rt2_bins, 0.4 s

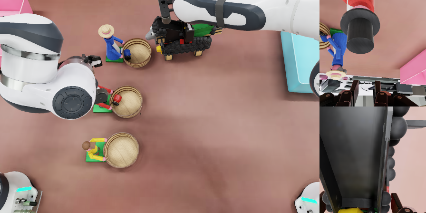R 600 -59 126, 0 0 -100, 98 20 0, 88. L 399 280 251, 69 30 -66, -33 94 8, 25. Camera -4 -1 896, 36 3 -93, 3 -100 -2

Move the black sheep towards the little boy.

0 128 128 128 128 128 128 0 128 128 128 128 128 128 186
